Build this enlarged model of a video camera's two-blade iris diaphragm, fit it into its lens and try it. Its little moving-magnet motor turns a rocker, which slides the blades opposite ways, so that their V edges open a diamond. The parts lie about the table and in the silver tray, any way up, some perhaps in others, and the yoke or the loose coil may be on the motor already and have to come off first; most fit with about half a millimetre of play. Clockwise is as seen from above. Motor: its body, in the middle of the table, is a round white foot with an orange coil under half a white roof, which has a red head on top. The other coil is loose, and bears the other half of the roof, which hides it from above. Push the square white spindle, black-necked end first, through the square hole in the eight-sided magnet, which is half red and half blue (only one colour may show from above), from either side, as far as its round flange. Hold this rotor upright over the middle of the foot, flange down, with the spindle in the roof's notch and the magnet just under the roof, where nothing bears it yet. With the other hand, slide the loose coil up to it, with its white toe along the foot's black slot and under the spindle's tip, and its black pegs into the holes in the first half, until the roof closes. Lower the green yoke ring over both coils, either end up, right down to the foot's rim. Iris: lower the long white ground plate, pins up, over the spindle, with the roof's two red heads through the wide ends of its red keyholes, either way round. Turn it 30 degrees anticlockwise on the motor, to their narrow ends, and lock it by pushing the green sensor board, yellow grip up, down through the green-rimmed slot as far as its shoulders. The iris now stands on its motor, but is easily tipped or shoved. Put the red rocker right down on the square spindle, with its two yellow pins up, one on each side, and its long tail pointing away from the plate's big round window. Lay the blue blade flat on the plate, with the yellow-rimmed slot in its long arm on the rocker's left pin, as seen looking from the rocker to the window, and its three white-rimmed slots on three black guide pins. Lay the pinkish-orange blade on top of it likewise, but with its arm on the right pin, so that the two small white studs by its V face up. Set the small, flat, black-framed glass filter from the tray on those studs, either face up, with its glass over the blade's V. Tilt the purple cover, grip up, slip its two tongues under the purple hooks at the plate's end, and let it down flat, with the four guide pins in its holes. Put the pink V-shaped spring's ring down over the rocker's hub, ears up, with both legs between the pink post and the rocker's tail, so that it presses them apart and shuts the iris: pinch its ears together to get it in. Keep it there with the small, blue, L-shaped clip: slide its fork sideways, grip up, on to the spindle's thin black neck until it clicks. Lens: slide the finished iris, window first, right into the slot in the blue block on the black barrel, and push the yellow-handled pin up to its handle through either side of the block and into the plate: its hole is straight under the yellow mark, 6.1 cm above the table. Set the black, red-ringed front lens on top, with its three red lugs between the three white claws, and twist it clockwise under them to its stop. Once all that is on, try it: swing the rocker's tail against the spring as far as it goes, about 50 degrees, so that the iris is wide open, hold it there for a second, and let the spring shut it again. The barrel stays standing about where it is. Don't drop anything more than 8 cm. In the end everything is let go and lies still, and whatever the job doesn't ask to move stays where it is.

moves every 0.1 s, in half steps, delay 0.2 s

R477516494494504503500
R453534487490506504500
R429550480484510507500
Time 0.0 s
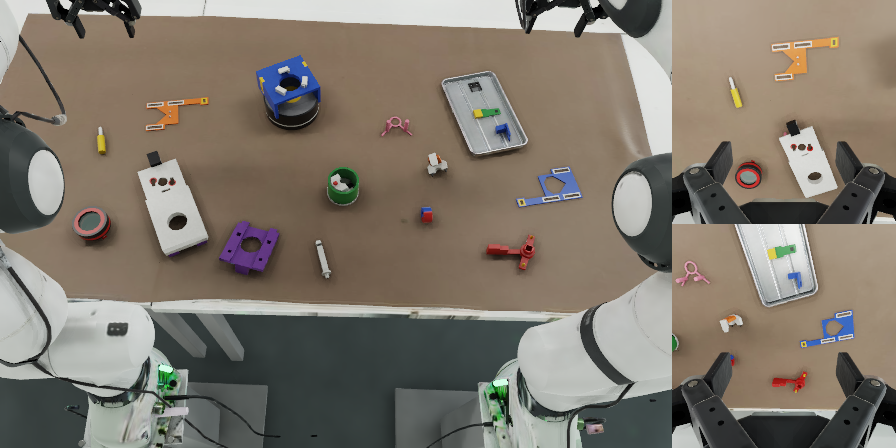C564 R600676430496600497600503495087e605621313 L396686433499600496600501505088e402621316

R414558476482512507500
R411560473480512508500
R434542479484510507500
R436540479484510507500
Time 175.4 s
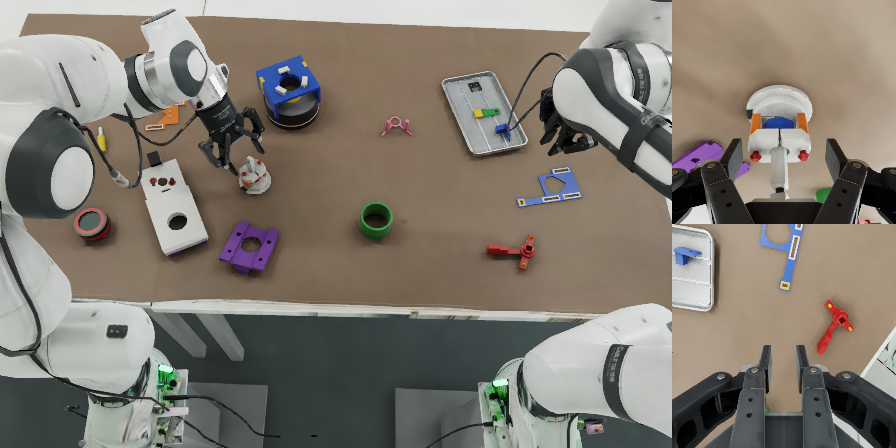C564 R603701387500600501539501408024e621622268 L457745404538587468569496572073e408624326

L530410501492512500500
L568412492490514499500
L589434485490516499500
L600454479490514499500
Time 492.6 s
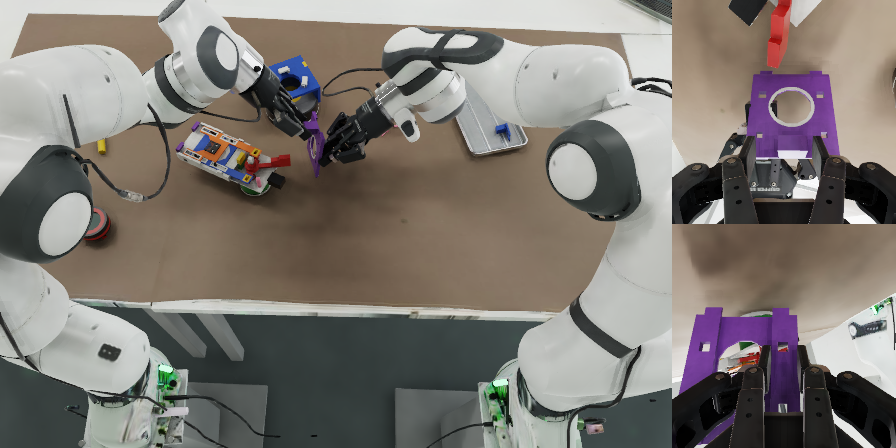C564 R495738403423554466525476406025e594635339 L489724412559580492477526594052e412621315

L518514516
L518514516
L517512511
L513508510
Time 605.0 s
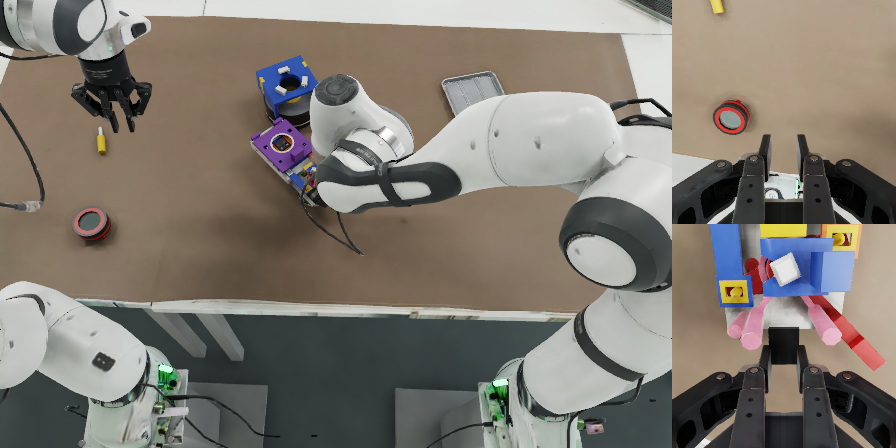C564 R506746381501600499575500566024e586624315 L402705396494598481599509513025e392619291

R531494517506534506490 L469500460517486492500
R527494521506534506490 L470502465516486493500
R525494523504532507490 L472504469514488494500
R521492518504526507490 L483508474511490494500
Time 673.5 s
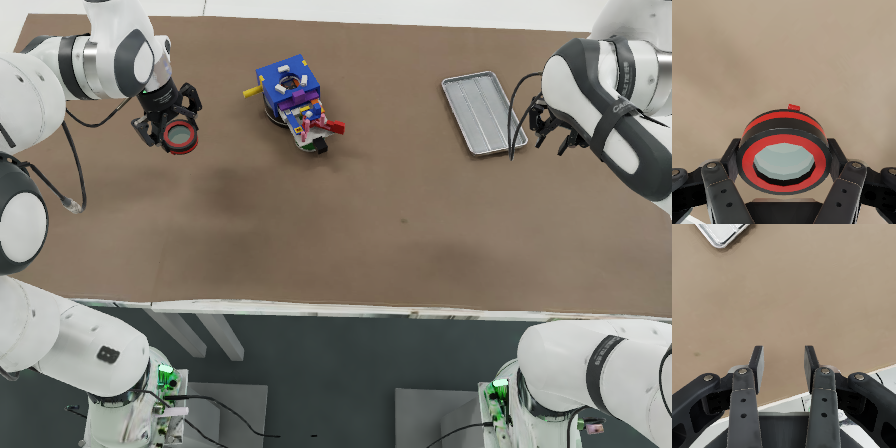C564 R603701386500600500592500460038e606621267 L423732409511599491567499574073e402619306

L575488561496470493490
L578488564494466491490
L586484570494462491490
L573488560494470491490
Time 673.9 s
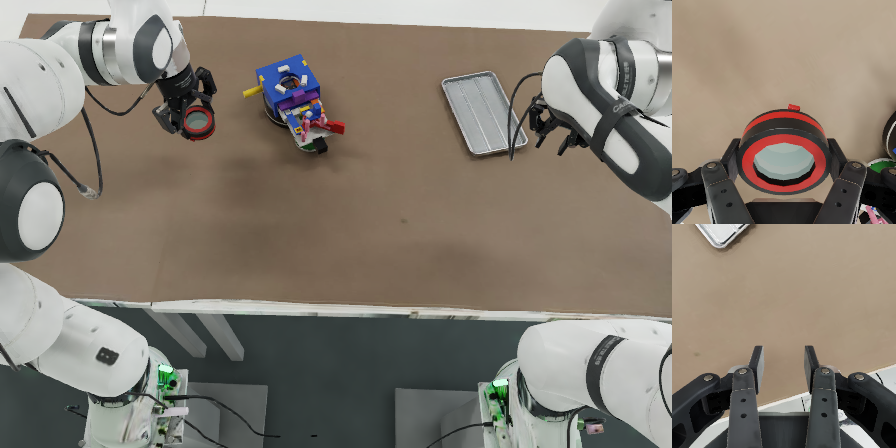C564 R603701386500600500592500460038e606621267 L432729417513599493556498583073e405620311

L576490562494470491490
L579490565493468490490
L587488571493464490490
L575490558494470491490
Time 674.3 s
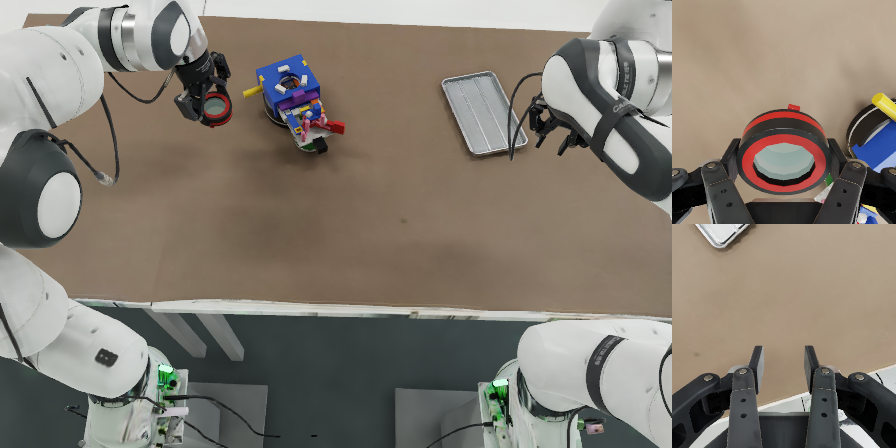C564 R603701386500600500592500460038e606621267 L441727425515599496543497590073e408621316

L578492561493470490490
L582492562493468490490
L589490570492464489490
L576494560493470490490
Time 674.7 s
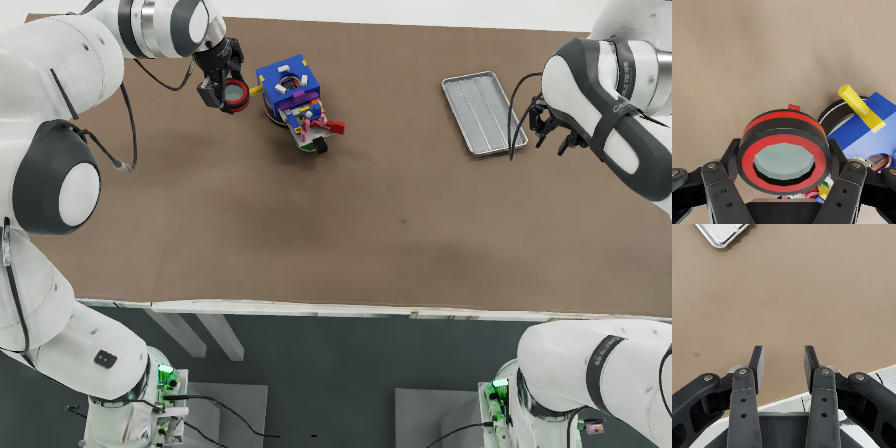C564 R603701386500600500592500460038e606621267 L450725432517599499530496595073e411623322

L579496562492470489490
L582498565492468489490
L585498568492466489490
L573500557493472490490
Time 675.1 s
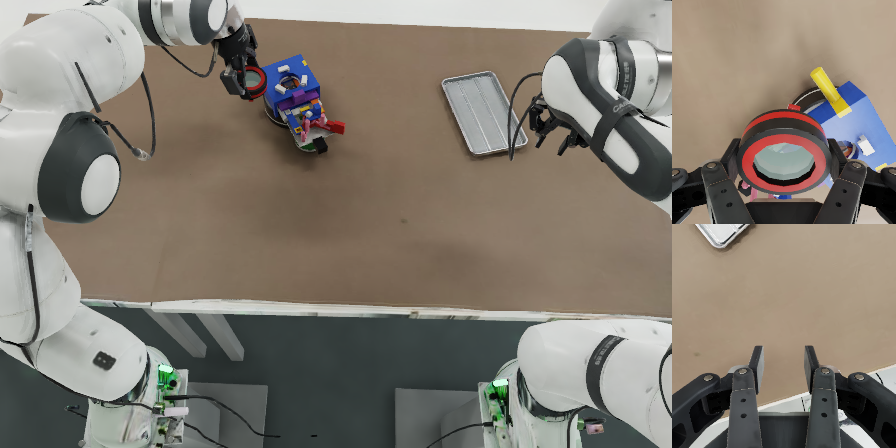C564 R603701386500600500592500460038e606621267 L459723440519598501516496599073e415626328

L569506553492474489490
L564508547492476489490
L558508544492478489490
L554508540493480490490
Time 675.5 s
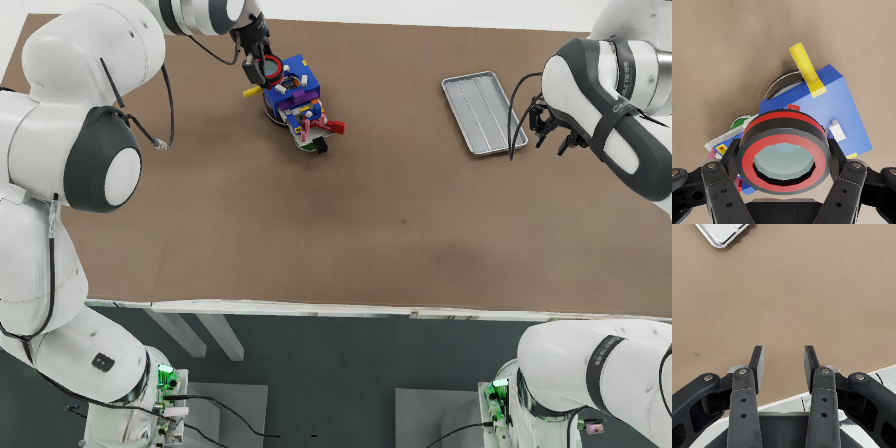C564 R603701386500600500592500460038e606621267 L468722447521598503503496600073e419630333

L547508530493484490490
L541512524493486490490
L535516518493488490490
L532520518493488490490
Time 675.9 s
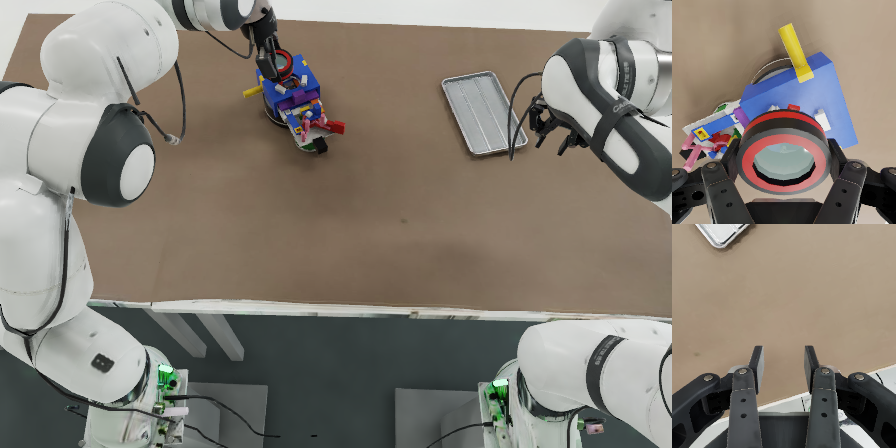C564 R603701386500600500592500460038e606621267 L472723451521598504496496600073e421632337

L532520518494488489490
L532522521494486489490
L532520521496486490490
L530516521496488490490
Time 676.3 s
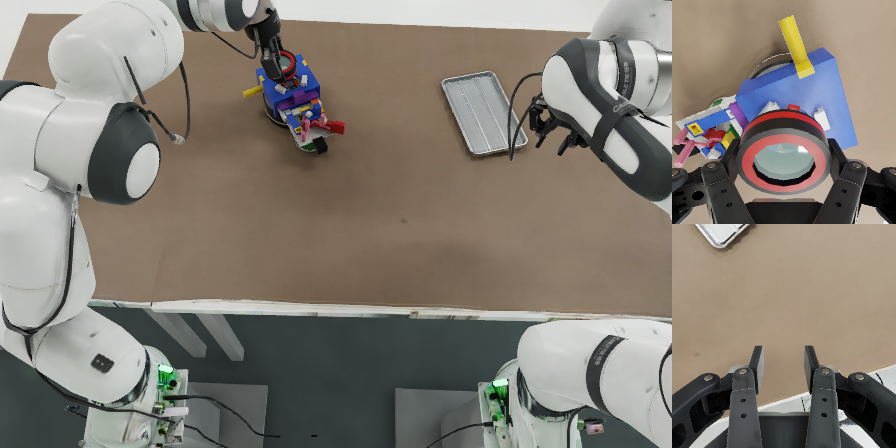C564 R603701386500600500592500460038e606621267 L474725452522597504492498600073e422634338

L527512518497492492490
L525508517499494490490
L524506516499494490490
L524506516499494490490
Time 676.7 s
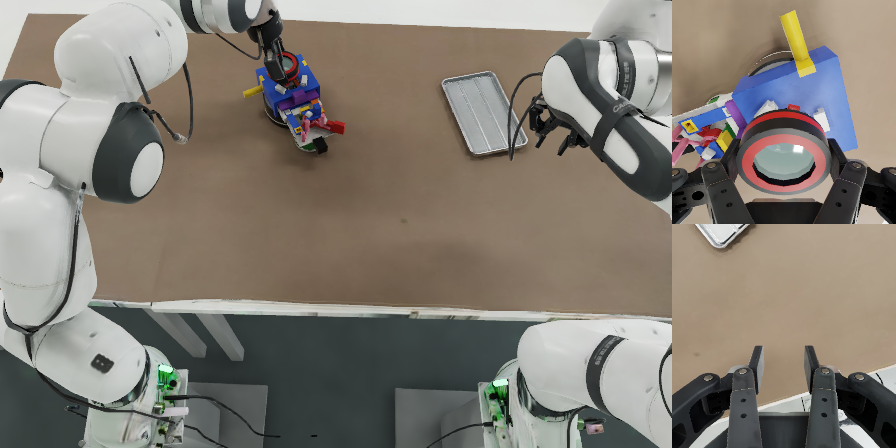C564 R603701386500600500592500460038e606621267 L475726453522597504490499599073e423635339

L523508514497494492490
L518508513499494493490
L513506510499496496490
L507504507
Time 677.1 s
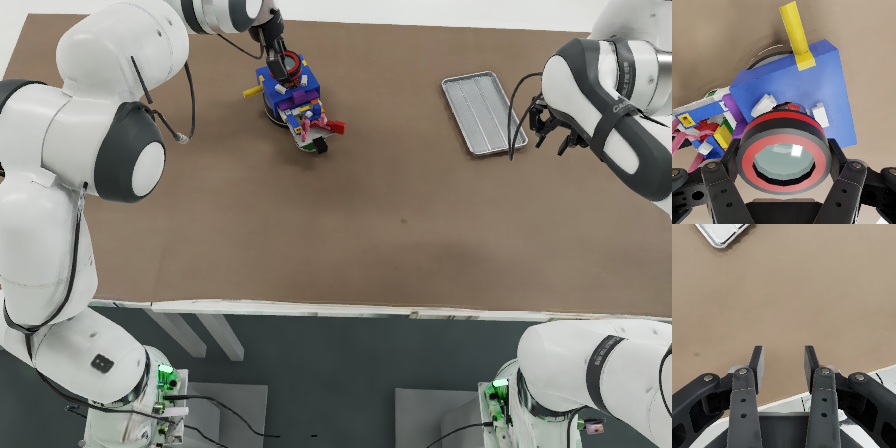C564 R603701386500600500592500460038e606621267 L477726454525597504488499599073e423635340

hold
hold
L496496499
L494496497
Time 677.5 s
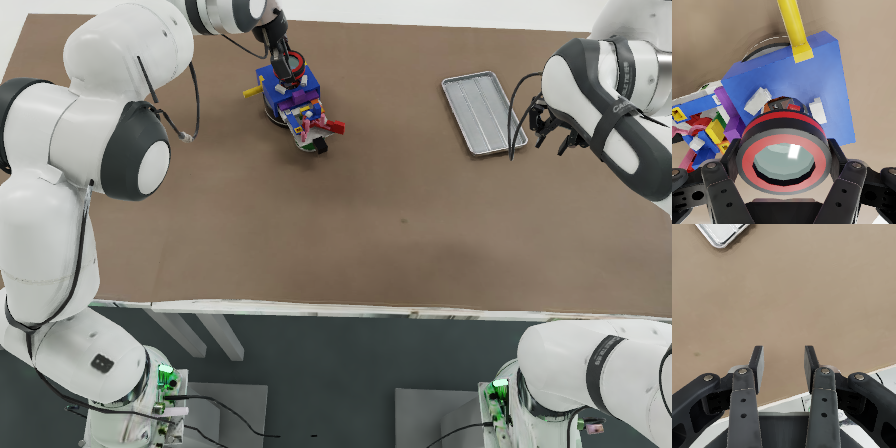C564 R603701386500600500592500460038e606621267 L478727455526597504487500599073e424636341

L496498496
L497498494
L499498496
L500498494
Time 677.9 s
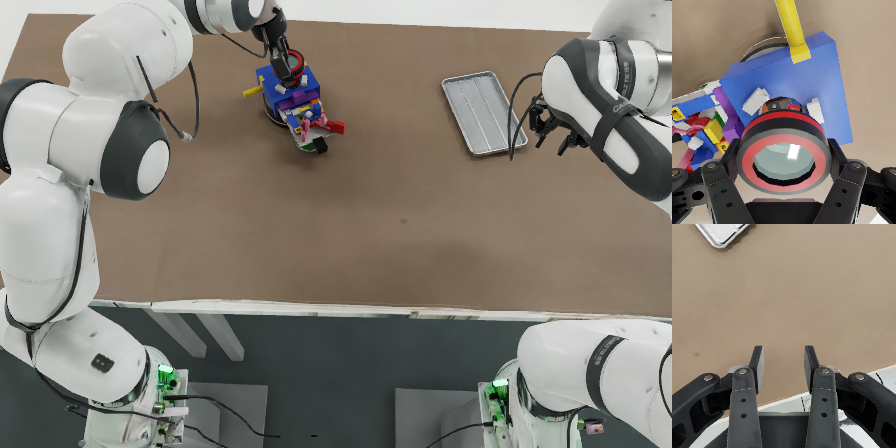C564 R603701386500600500592500460038e606621267 L478727455526596504487500599073e424637342

L499498496
L497498494
L497498494
L497498494
L499506496
L499512496
L499518496
L499522499501500499490
L500522500
L501522501
L501520504
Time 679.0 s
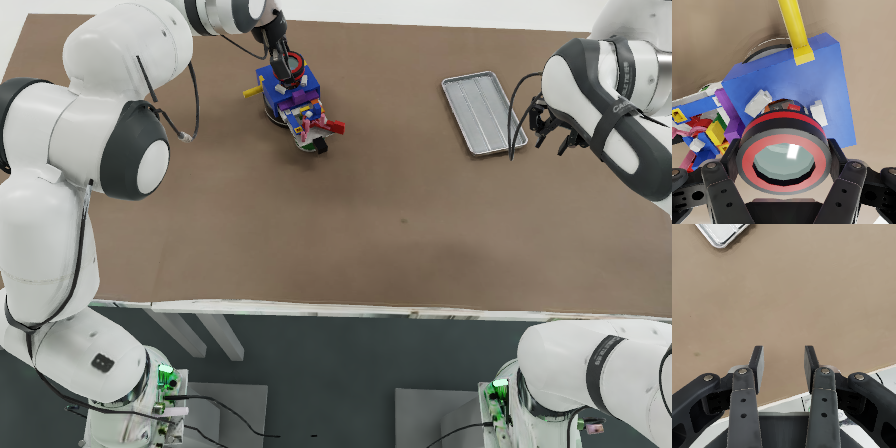C564 R603701386500600500592500460038e606621267 L478728455526597503486500599073e424636342

L501518504
L503518506
L501520507
L501520507
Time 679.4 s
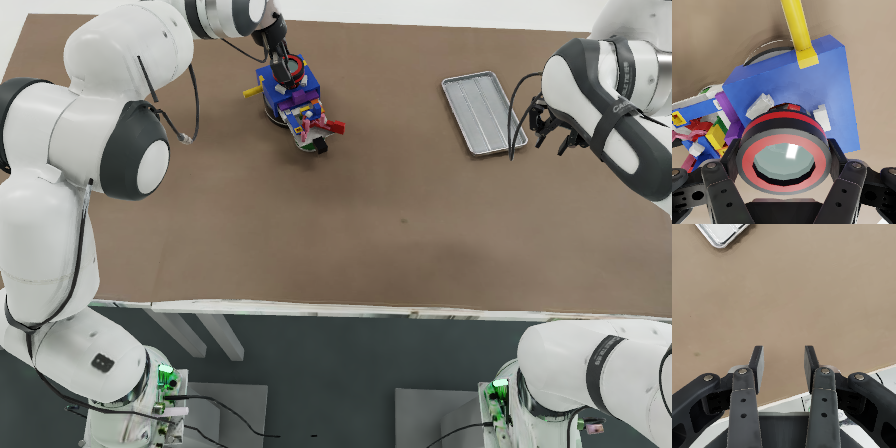C564 R603701386500600500592500460038e606621267 L478730454526597503486501599073e424636342

L501520507
L503522508
L503522508
L503522508
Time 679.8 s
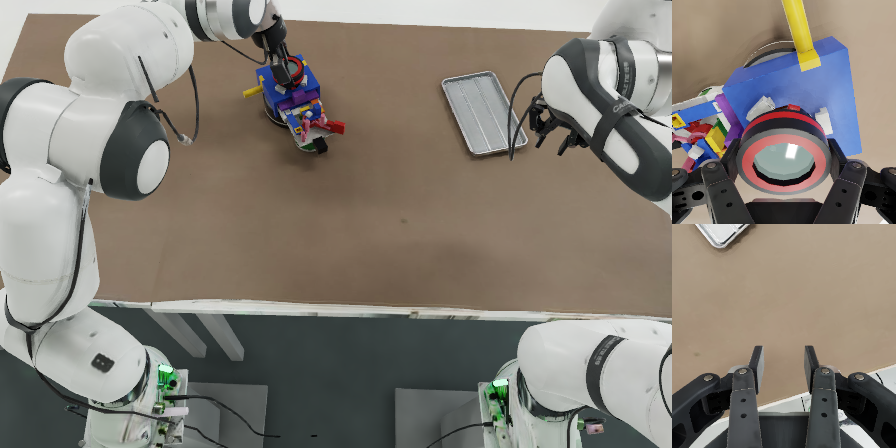C564 R603701386500600500592500460038e606621267 L478731454526597503486501599073e424637342

L503522508
L503522508
L503522508
L503522508
L503522508
L501522507
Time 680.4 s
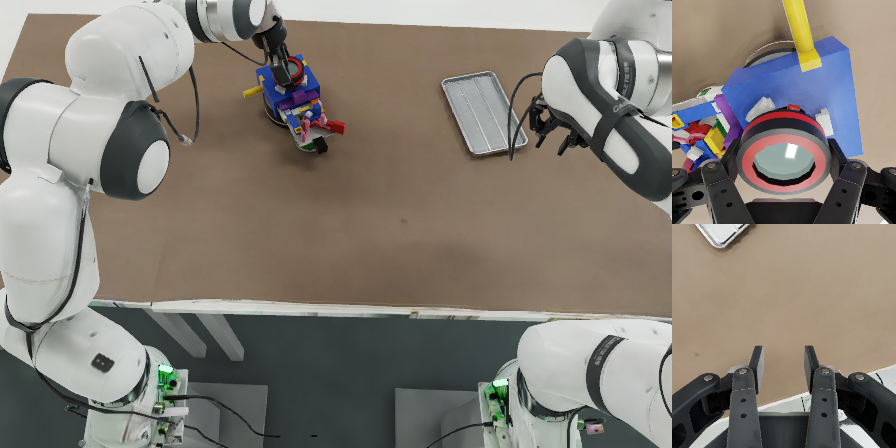C564 R603701386500600500592500460038e606621267 L478731454526596503485500599073e424637342

L500522503
L501512501
L500500500
hold
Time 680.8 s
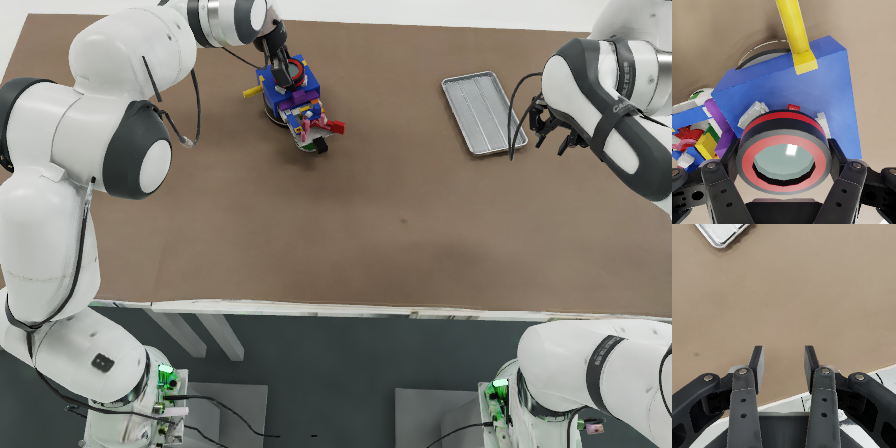C564 R603701386500600500592500460038e606621267 L478734455527596505486499599073e424637342

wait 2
L500500500500510500490
L500500500500518500490
L499502499500526500490
L499502499499530501490
L500502497497532503490
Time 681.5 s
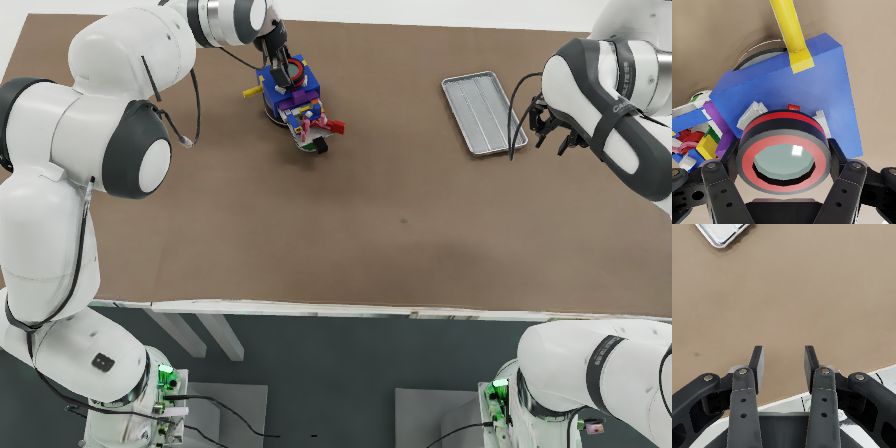C564 R603701386500600500592500460038e606621267 L478733455527596505491498600073e424637343

L499504499496532501490
L499504499496534501490
L500504497496536501490
L500504497496536504490
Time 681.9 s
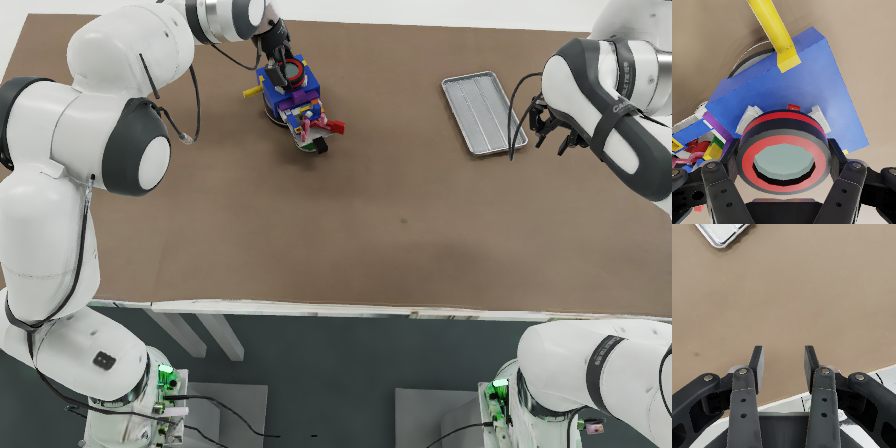C564 R603701386500600500592500460038e606621267 L478733455528596501507497600073e423638344

L500504497496536504490
L499504499496538504490
L499504499497538506490
L499504499497538506490
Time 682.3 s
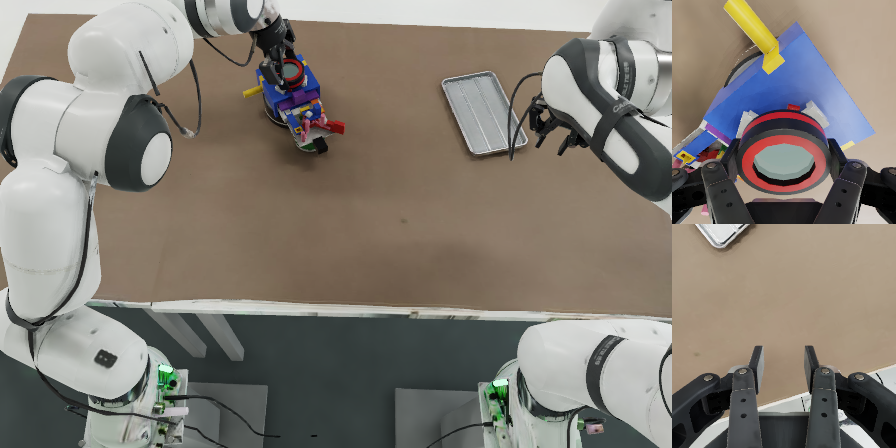C564 R603701386500600500592500460038e606621267 L478733455529596496524496597073e423640346

L500504497499540507490
L497502497499544507490
L494502500500544508490
L490502501500544508490
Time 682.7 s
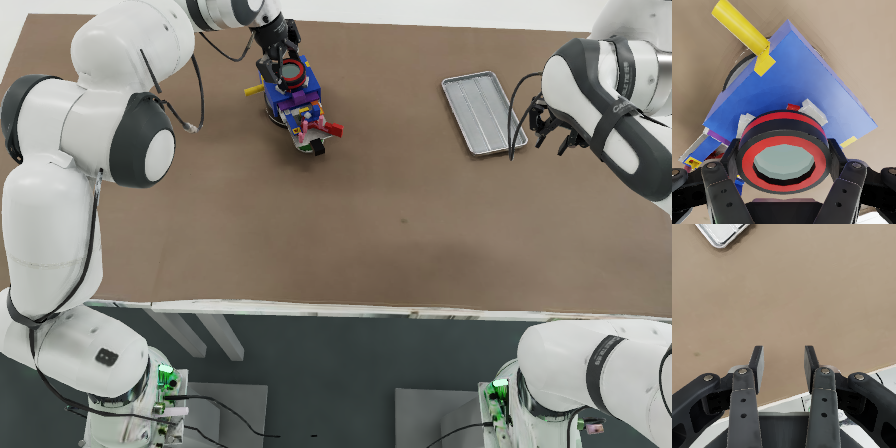C564 R603701386500600500592500460038e606621267 L479733454529595491540497592073e423642349

L484502504501542510490
L483502506501540510490
L482502507501538510490
L482502507503536508490
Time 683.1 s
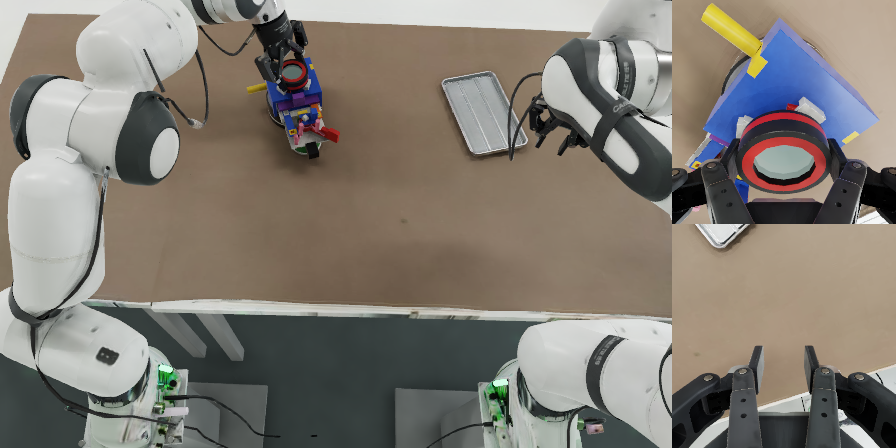C564 R603701386500600500592500460038e606621267 L480733453527595485556497583073e424645352

L482502507503536508490
L482502507504534510490
L480502508504534510490
L479502510504532510490
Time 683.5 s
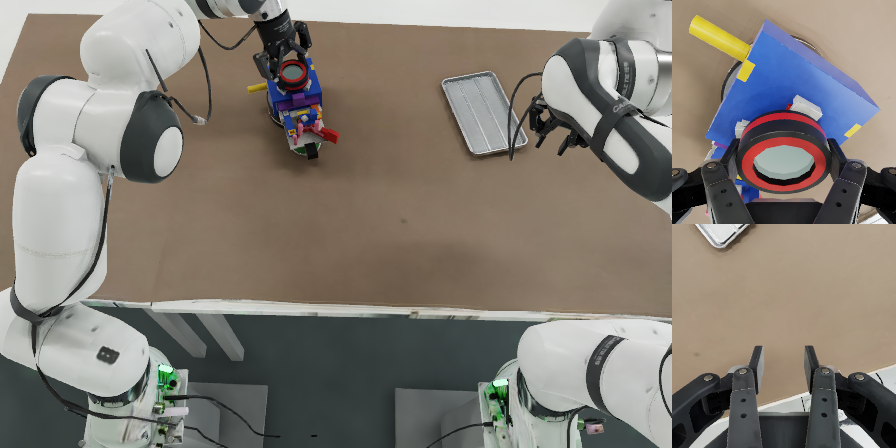C564 R603701386500600500592500460038e606621267 L480733453525595482568496574073e424648354

L477502511504530510490
L476502513504528510490
L476502513504526510490
L476502513504520510490
